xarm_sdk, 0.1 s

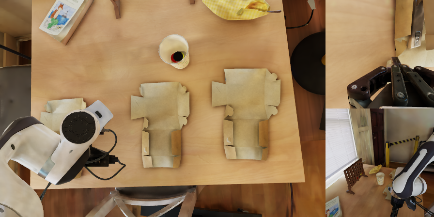R 487 271 36, 1 48 -88, -2 88 48, 1. Camera 459 -200 848, 12 24 -96, 2 -97 -24
arm.set_servo_cartesian([486.6, 271.1, 36.3, 151.6, 0.9, -179.4])
arm.set_gripper_position(6)

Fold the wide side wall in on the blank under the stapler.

arm.set_servo_cartesian([491.0, 242.9, 42.8, 148.4, 0.0, -178.6])
arm.set_gripper_position(3)
